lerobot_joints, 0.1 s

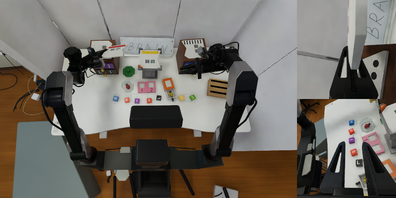R joints 1 120 -97 58 75 -62, 371 -167 272, 0 97 -26, 91 -11 -41, 28. L joints 3 122 -65 -46 -48 75, 519 232 230, 67 -71 -21, -47 -19 -86, 6. Camera -10 8 983, 32 0 -95, -2 -100 0
{"right_j1.pos": 0.6, "right_j2.pos": 119.8, "right_j3.pos": -96.7, "right_j4.pos": 57.8, "right_j5.pos": 75.2, "right_j6.pos": -62.5, "right_grip.pos": 28, "left_j1.pos": 3.4, "left_j2.pos": 122.2, "left_j3.pos": -64.8, "left_j4.pos": -46.0, "left_j5.pos": -48.2, "left_j6.pos": 75.1, "left_grip.pos": 6}

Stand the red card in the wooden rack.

{"right_j1.pos": 0.8, "right_j2.pos": 118.9, "right_j3.pos": -96.4, "right_j4.pos": 55.6, "right_j5.pos": 73.6, "right_j6.pos": -65.6, "right_grip.pos": 29, "left_j1.pos": -1.1, "left_j2.pos": 119.8, "left_j3.pos": -64.8, "left_j4.pos": -42.5, "left_j5.pos": -46.4, "left_j6.pos": 70.5, "left_grip.pos": 0}
